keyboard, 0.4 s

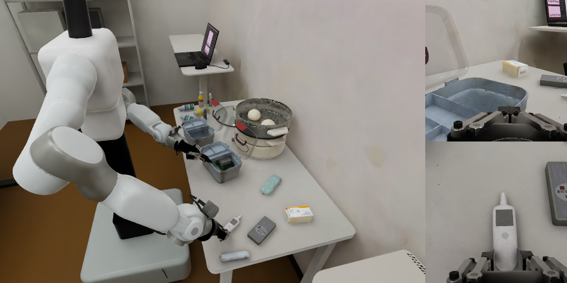R 49 806 512, 39 81 44, 74 0 -67, 31. L -9 725 821, 86 21 -47, -48 0 -88, 0. Camera 822, 0 59 80, 100 0 0

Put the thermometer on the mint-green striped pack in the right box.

R> r47 w7 k4 q12 j1 x13 L> f3 w1
